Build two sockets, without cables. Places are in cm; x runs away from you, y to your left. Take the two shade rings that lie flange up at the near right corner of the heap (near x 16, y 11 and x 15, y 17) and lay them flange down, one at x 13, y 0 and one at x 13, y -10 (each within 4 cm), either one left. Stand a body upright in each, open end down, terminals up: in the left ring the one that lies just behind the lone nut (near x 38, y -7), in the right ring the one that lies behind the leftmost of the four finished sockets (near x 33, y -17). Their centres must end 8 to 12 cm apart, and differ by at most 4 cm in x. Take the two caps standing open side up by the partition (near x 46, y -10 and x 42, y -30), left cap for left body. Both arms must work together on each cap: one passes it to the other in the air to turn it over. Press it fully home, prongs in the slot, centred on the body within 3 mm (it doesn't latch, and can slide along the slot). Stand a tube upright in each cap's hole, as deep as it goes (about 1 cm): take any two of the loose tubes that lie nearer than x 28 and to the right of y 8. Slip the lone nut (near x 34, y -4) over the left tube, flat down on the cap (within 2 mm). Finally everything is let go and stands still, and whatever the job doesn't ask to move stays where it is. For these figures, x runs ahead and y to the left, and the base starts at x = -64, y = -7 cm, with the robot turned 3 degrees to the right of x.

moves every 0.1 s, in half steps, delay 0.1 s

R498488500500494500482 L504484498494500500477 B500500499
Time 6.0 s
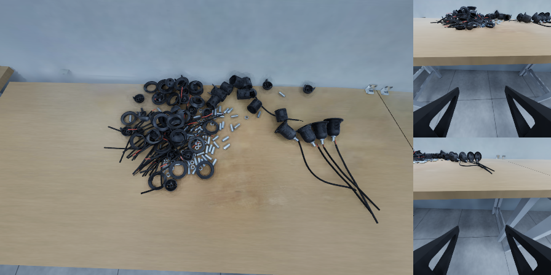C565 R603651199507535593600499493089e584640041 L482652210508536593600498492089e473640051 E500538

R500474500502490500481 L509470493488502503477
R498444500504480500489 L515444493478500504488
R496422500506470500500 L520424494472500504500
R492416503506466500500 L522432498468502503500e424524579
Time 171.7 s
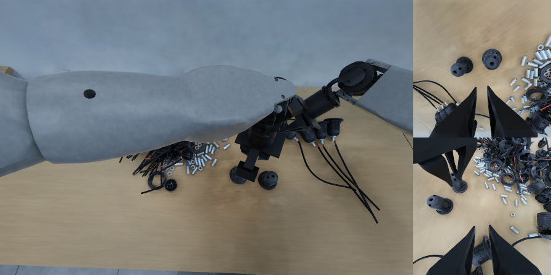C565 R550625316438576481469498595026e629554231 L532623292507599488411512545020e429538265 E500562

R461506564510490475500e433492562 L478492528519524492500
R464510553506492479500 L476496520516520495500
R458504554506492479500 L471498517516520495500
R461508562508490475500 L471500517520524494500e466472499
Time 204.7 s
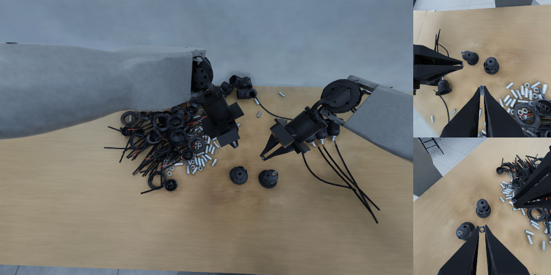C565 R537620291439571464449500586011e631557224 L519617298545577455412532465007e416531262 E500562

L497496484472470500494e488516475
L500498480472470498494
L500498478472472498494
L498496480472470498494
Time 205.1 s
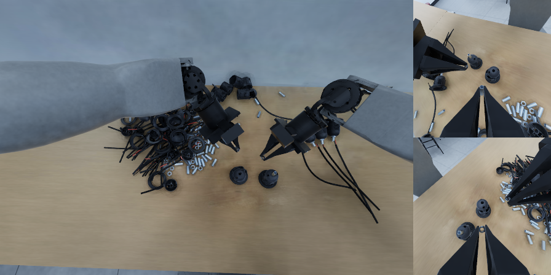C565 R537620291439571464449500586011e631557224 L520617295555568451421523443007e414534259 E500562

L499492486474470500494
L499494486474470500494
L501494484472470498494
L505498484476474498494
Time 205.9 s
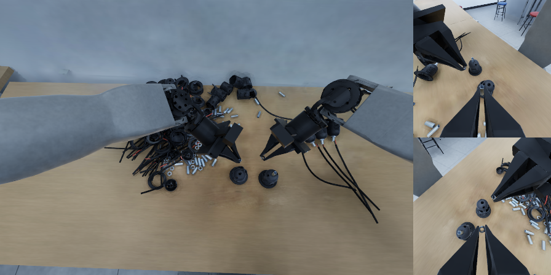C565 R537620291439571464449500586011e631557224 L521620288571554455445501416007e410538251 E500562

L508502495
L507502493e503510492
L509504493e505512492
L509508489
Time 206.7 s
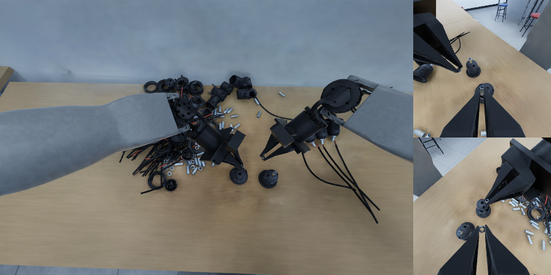C565 R537620291439571464449500586011e631557224 L523623286572553455446501416007e411541249 E500562

hold
L502496502
L502494502
L500494502
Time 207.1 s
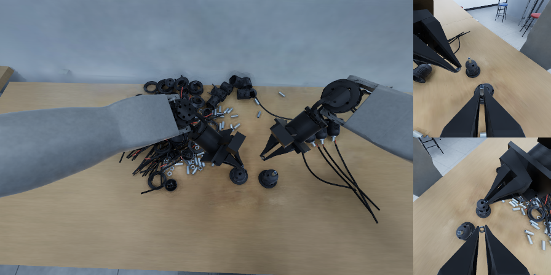C565 R537620291439571464449500586011e631557224 L523624285572553455446501416007e412541249 E500562

L500494502
L500496502
L500496502
hold
L498496498
L496496496
L495496492
L497494488
L497500488
L497508488
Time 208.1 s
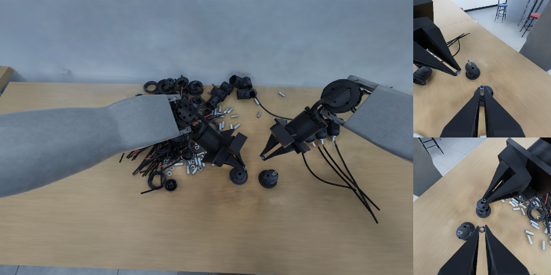C565 R537620291439571464449500586011e631557224 L524623284572552455446502416007e411541249 E500562

L501512488
L505512488
L505510492
L503508494
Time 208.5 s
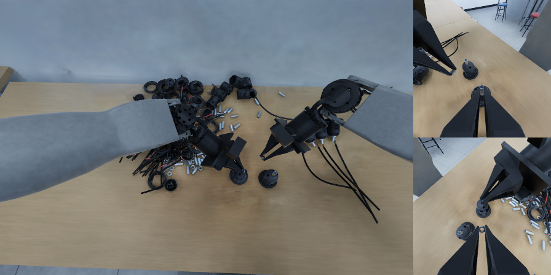C565 R537620291439571464449500586011e631557224 L524624282572552455446502416007e411541248 E500562

L504506496
L504502496
L502502496
hold
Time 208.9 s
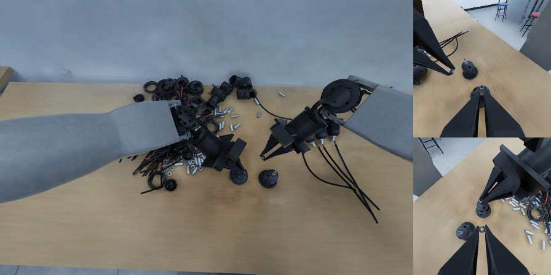C565 R537620291439571464449500586011e631557224 L524625282572553455446501416007e411542248 E500562

hold
L500502496
hold
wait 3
L502496502
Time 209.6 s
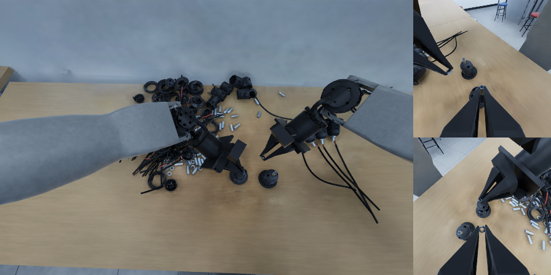C565 R537620291439571464449500586011e631557224 L524626281572553455446501416007e411542247 E500562

L502496502
L502496502
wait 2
L500498500498498498494
L500498500496500496494
L498498502493500493494
L498498504493498491494
L498500502491498489494
L498500500491500489494
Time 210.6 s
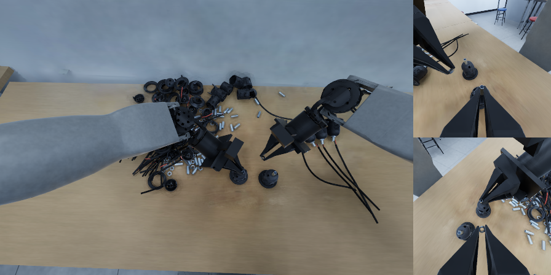C565 R537620291439571464449500586011e631557224 L523626282574548453446501416007e412543247 E500562

L500500500491500487494
L500500500491500487494
L498500500491500487494
L498500500491500487494
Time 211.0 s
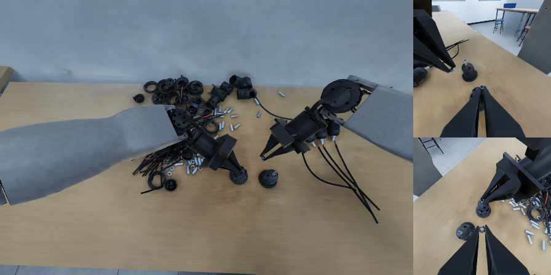C565 R537620291439571464449500586011e631557224 L523626282578539451446501416007e415545247 E500562

L500500502491498487494
L502500502491498487494
L502498500493500491494
L502498500496500494494
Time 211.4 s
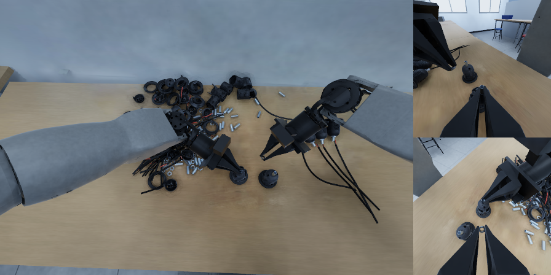C565 R537620291439571464449500586011e631557224 L523627282581530449446501416007e417547246 E500562

hold
hold
hold
hold
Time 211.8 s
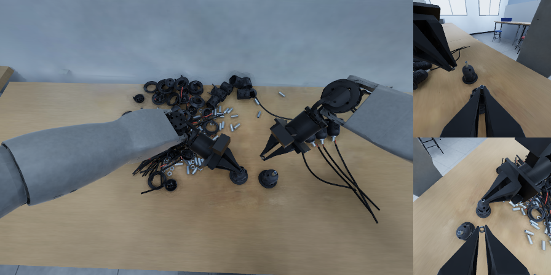C565 R537620291439571464449500586011e631557224 L523627282581528448446500416007e418548246 E500562

hold
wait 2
L500498502
L502498502
L504498504500498500494
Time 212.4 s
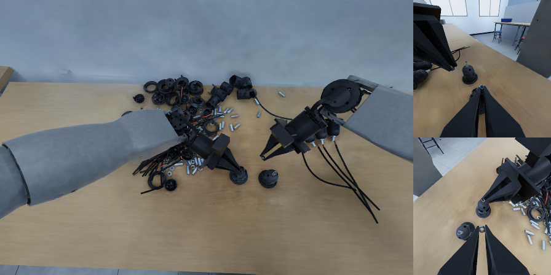C565 R537620291439571464449500586011e631557224 L523627282581528448446500416007e418548246 E500562

L504498506
L504498506500496500494
L505498508
L504498504
L502498502
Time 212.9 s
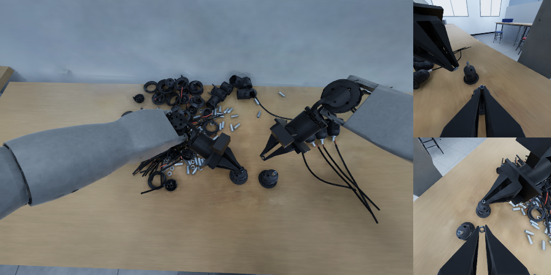C565 R537620291439571464449500586011e631557224 L523626283582527449447501415007e418548246 E500562

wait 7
L502498502
L502498504
L502498504
L502498504500498500494
L502498504
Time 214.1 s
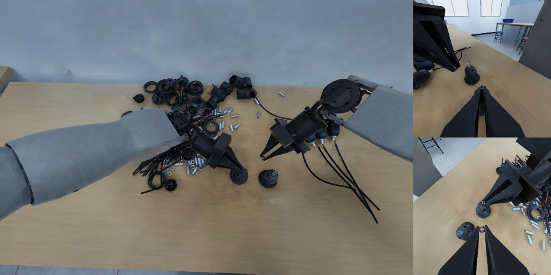C565 R537620291439571464449500586011e631557224 L524626284582527450448501415007e419549246 E500562

hold
hold
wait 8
L502498500500498500494
hold
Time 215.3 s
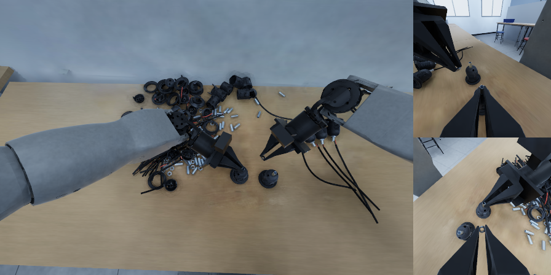C565 R537620291439571464449500586011e631557224 L525626284583527451449501414007e419549246 E500562

L500500502
hold
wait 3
L500498498500500500518
L500498500500500500518
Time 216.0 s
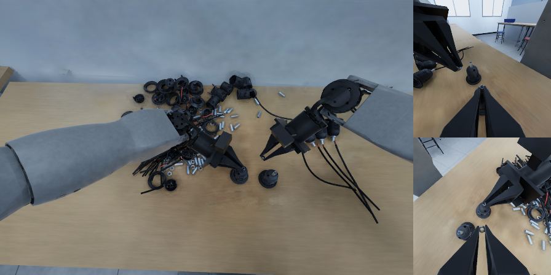C565 R537620291439571464449500586011e631557224 L525626284583527451449501414008e419549246 E500562

L500500500500500500515
hold
hold
hold
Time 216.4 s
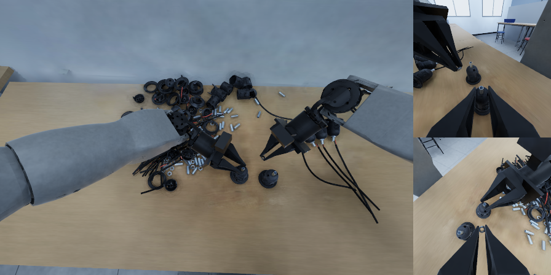C565 R537620291439571464449500586011e631557224 L525627284583527451449500414024e419549246 E500562

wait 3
L500492500
L498488502
R498496498 L491474507
R494494499 L487456513
R477488494505496494490 L462462525
R463482491509494487490 L437472543502502500500
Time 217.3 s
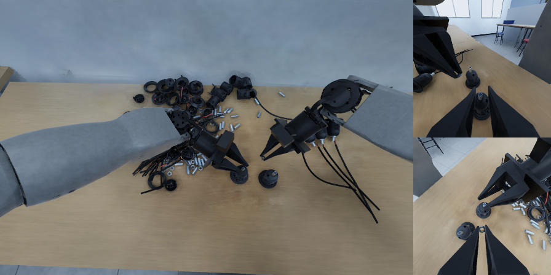C565 R537621291441572464449501586011e631557224 L525622284583526450449500414024e417547246 E500562

R461478493507494491490 L445484539
R463484495506496496490 L453494534
R473496492504496496490 L456498526500502500500
R479502490504496496490 L460498524
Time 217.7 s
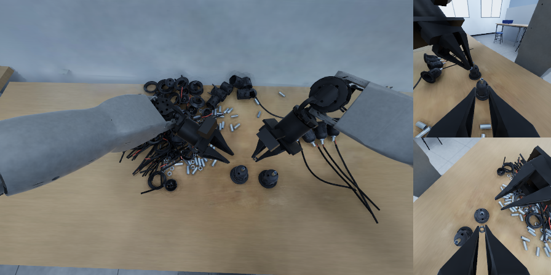C565 R531618289446577465446500584011e629557226 L516619290582527450448500415024e414544247 E500562

R481500492 L468500523
R486498495 L481496518e502504496
R487504493 L489494511e501506494
R487508491 L490498505500502500500
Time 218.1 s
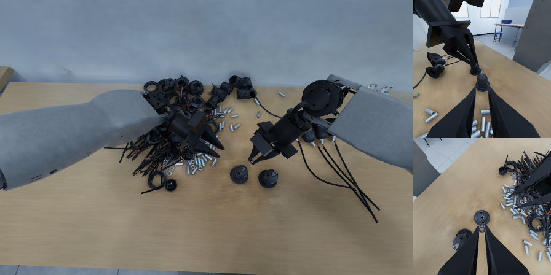C565 R529619288448578466445501584011e628558226 L510619294582527449447501415024e414544248 E500562

R487510489 L489506493
R487510489 L490506499
R489510489
R487508491
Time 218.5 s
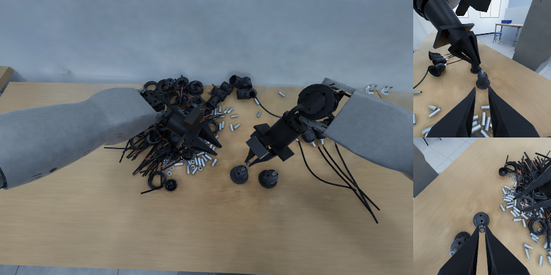C565 R526621287448578466445500583011e627559226 L508619295582527449447500415024e414544248 E500562

R491506493
R494504495
R496502496
hold
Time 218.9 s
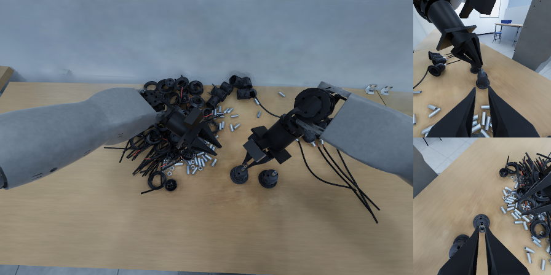C565 R525622286448578466445499583011e626559226 L508619295582527449447501415024e414544248 E500562

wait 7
R500502498
R500504498
R498508496
R496510496
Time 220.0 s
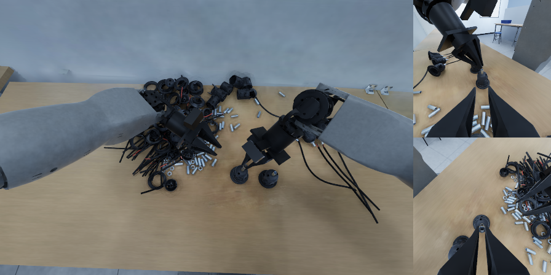C565 R525623285448578466445500584011e625560225 L508619295581527449447501415024e414544248 E500562

R494508497
R494506497
R496502498
hold
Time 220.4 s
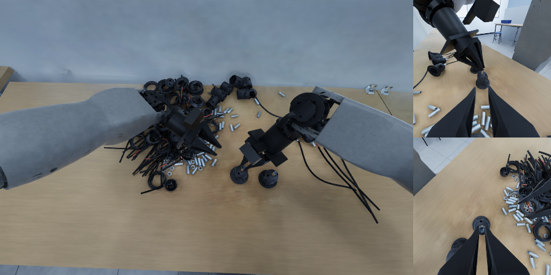C565 R524624285448578466445500584011e625560225 L508619295581527449447501415024e414544248 E500562

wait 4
R500498500502500496490
R500494500501498494490
R498494500505496492490
R498496502507496489490
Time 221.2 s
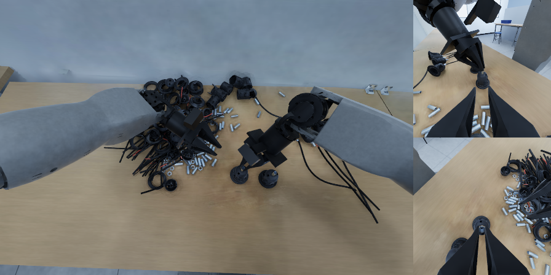C565 R524624285450580467444500583011e624560226 L508619295581527449447501415024e414544248 E500562

R498496502509496487490
R498496502509496487490
R498496502511496487490
R498498502509496487490
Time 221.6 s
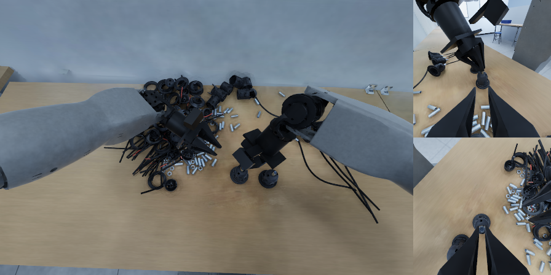C565 R524625285458586470442500581011e624559228 L508619295581527449447501415024e414544248 E500562

R498498500509498487490
R498498502507500489490
R498496502505500494490
R500496502
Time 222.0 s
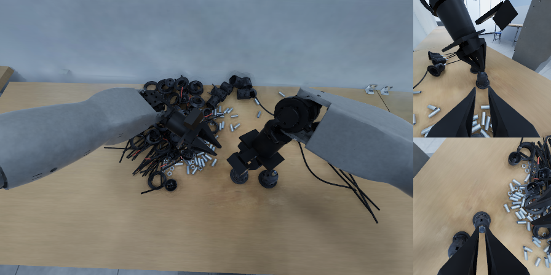C565 R524625284466590474441500581011e624559229 L508619295581527449447501415024e414544248 E500562

R498494502
R498494504
R498492504
R498494502
R500496500
hold
R500500500502500498490
R500504500504500496490
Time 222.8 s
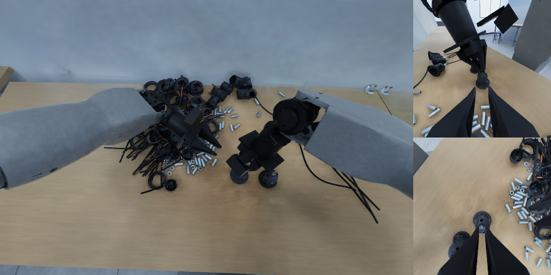C565 R524626284467591475441501581011e624559229 L508619295581527449447501415024e414544248 E500562

R500506502505498494490
R496506500505498494490
R496502500503498494490
R496502502504500496490
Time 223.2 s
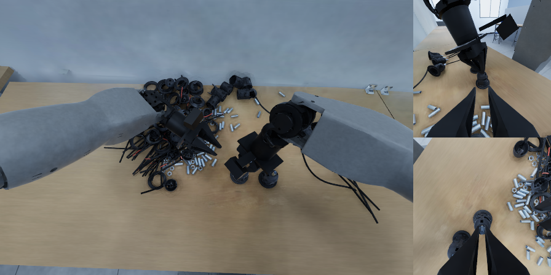C565 R524628284471593477441501581011e623559230 L508619295581527449447501415024e414544248 E500562

R496500504504500496490
R498500500
hold
hold
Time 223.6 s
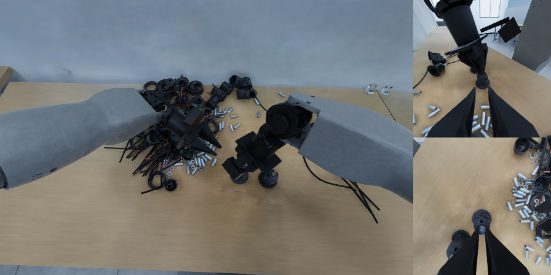C565 R524628285473594479441501581011e623559230 L508619295581527449447501415024e414544248 E500562

hold
hold
hold
R498500498
R498498498
R498498496
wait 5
R498496500
R498496500
R496494498
R498496498
R498496500
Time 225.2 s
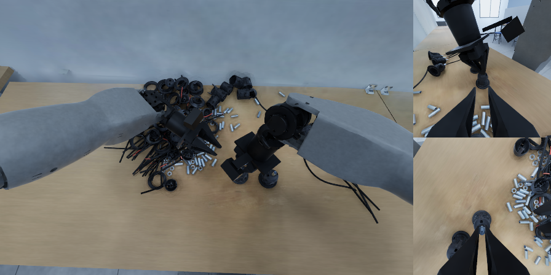C565 R523628284473594479441501581011e622559230 L508619295581527449447501415024e414544248 E500562

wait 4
R500498500502500500514
R500498498500500500512
R500498498500500500510
R502500500
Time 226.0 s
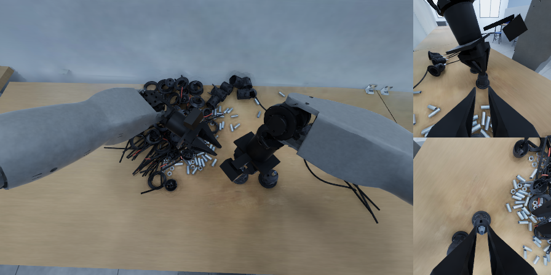C565 R523627284473594479441501580021e622559230 L508619295581527449447501415024e414544248 E500562

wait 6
R498496500
R498492500
R500476502
R502462502
R520448518
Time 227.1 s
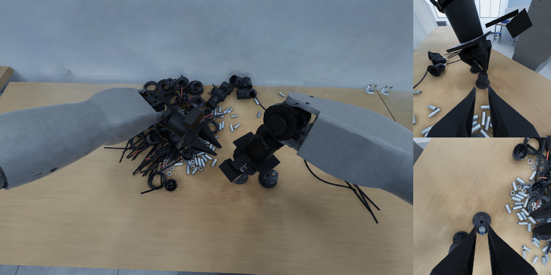C565 R522625283473594479440501580021e623558231 L508619295581527449447501415024e414544248 E500562

R539442535
R546456542
R539474535
R528486522
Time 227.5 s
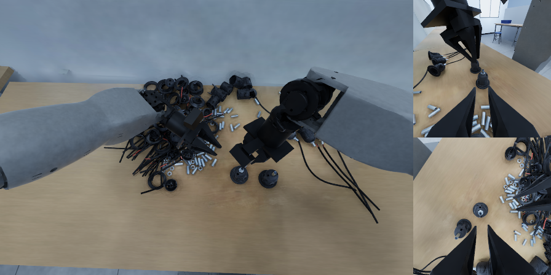C565 R527616288473594480441500580021e627555233 L508619295581527449447501415024e414544248 E500562

R521492512
R519492512
R517492513
R517492513
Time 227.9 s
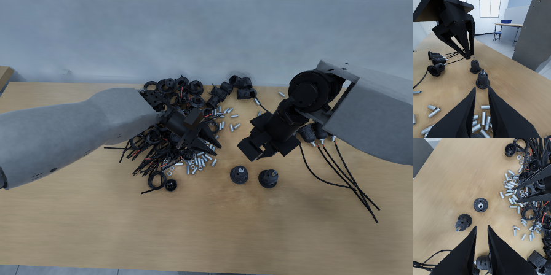C565 R531614291473594479440500580021e629553233 L508619295581527449447501415024e414544248 E500562

R513492511
R513494509
R513494509
R511494509
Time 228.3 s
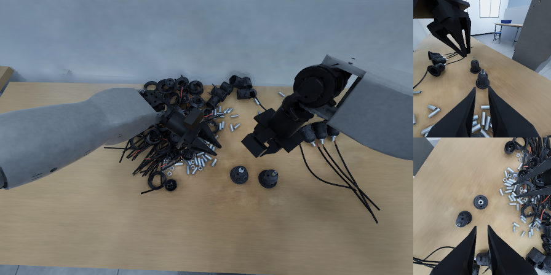C565 R533613293473594479440500580021e630552234 L508619295581527449447501415024e414544248 E500562

R509496507
R504498504e507490507
R504498502e507490507
R504496506
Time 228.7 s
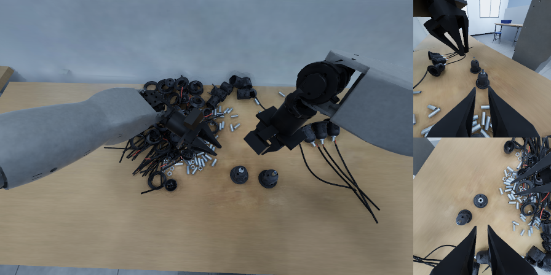C565 R534613293473594479440500580021e630551234 L508619295581527449447501415024e414544248 E500562

hold
hold
hold
hold
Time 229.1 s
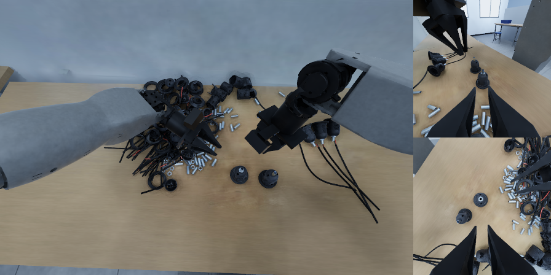C565 R534612294473594479440500580021e631551235 L508619295581527449447501415024e414544248 E500562

hold
hold
hold
hold
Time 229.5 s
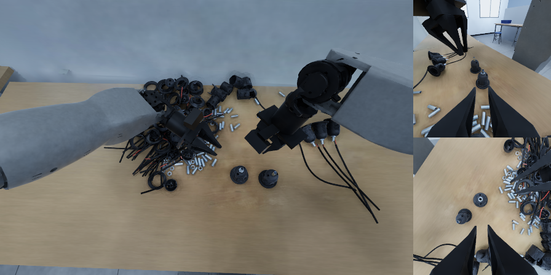C565 R534612294473594479440500580021e631551235 L508619295581527449447501415024e414544248 E500562

hold
hold
hold
hold
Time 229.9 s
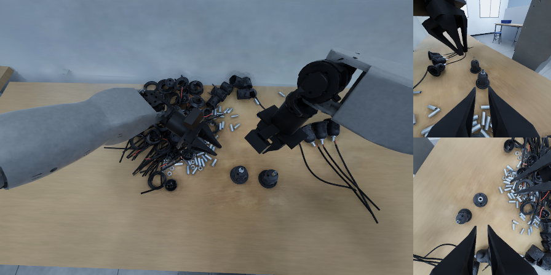C565 R534612294473594479440500580021e631551235 L508619295581527449447501415024e414544248 E500562

hold
hold
hold
hold
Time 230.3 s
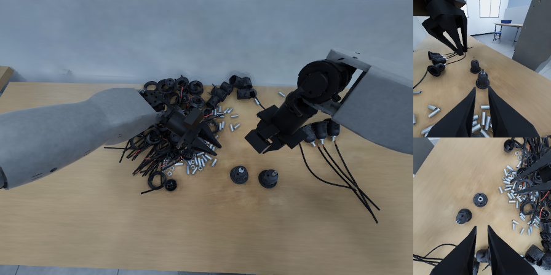C565 R534612294473594480440500580021e631551235 L508619295581527449447501415024e414544248 E500562

done
